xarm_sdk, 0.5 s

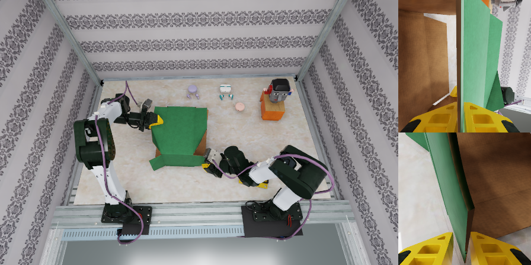R 205 -19 43, 33 80 -50, 93 -37 1, 14. L 361 174 150, 4 -94 -34, -3 -34 94, 3. Camera -151 2 956, 49 0 -87, -2 -100 -1
right.set_servo_cartesian([204.5, -19.2, 42.6, 178.9, -59.8, 69.1])
right.set_gripper_position(126)
left.set_servo_cartesian([361.2, 174.1, 149.9, 109.9, -2.1, 1.6])
left.set_gripper_position(24)

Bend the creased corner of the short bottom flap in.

right.set_servo_cartesian([199.6, -6.6, 56.1, 179.5, -62.9, 71.7])
right.set_gripper_position(241)
left.set_gripper_position(0)
